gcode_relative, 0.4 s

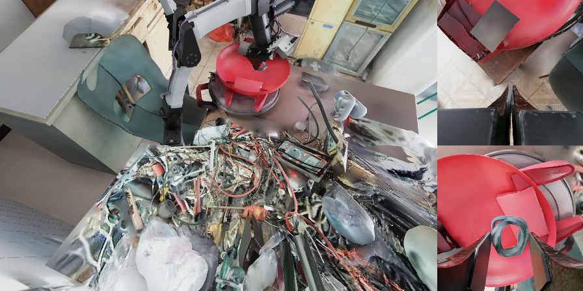R 382 -196 240, 35 -23 -91, -69 -72 -9, 47. L 265 141 246, 38 -71 -59, -92 -36 -16, 0. Camera 171 -829 810, 3 45 -89, 100 -7 0

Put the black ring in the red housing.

T1 G91 G1 X46.1 Y59.4 Z-72.0 A-2.6 B2.6 C7.9 S1.5
